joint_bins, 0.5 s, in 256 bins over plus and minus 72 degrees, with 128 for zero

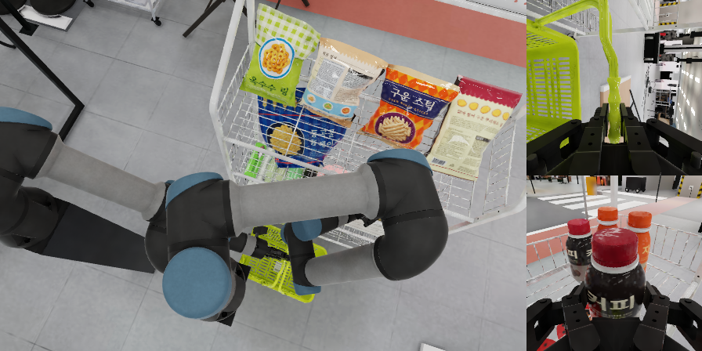R joints -244 0 119 -275 -74 -7, 400 -606 716, 64 -67 -37, -72 -69 1, 58. L joints -267 43 33 -234 -90 -90, 173 -417 390, 5 -93 -37, 1 -37 93, 12. Camera 24 -364 1710, 31 11 -94, 32 -95 0

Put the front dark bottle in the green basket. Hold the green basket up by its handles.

113 128 137 121 143 119 55 128 128 128 128 128 128 0
